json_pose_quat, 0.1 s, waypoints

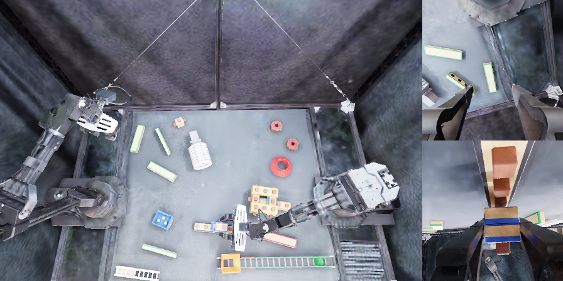R -102 6 44, 6 70 -72, -100 9 1, 31. L 189 402 236, 0 0 -100, 34 94 0, 56. Camera -188 18 1056, 40 2 -92, 0 -100 -2
{"right": {"position": [-0.102, 0.006, 0.044], "rotation": [0.276, -0.623, 0.686, 0.256], "gripper": 0.031}, "left": {"position": [0.189, 0.402, 0.236], "rotation": [0.002, 0.172, 0.985, 0.002], "gripper": 0.056}}

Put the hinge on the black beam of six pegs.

{"right": {"position": [-0.102, 0.007, 0.044], "rotation": [0.278, -0.618, 0.688, 0.259], "gripper": 0.000}, "left": {"position": [0.188, 0.401, 0.236], "rotation": [0.002, 0.171, 0.985, 0.002]}}
